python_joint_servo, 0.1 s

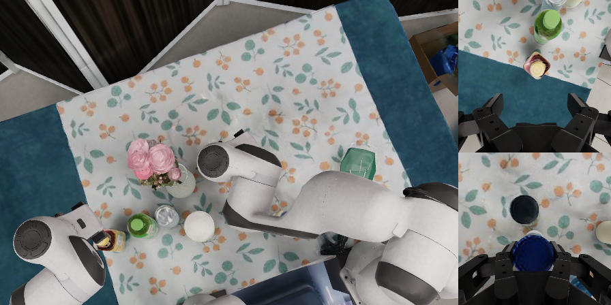R joints 12 1 30 -139 -17 134 81, 368 36 152, 8 -20 -98, -95 -32 -1, 44. L joints 13 -40 20 -152 14 114 49, 281 447 295, 0 0 -100, -95 -32 0, 85. Camera 156 137 1591, 17 -6 -98, -30 -95 1
right.servo_j([0.213, 0.025, 0.526, -2.422, -0.302, 2.340, 1.414])
right.gripper.move(0.044)
left.servo_j([0.227, -0.696, 0.355, -2.660, 0.242, 1.984, 0.856])
left.gripper.move(0.085)

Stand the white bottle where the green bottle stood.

right.servo_j([0.214, 0.039, 0.523, -2.413, -0.297, 2.343, 1.409])
right.gripper.move(0.078)
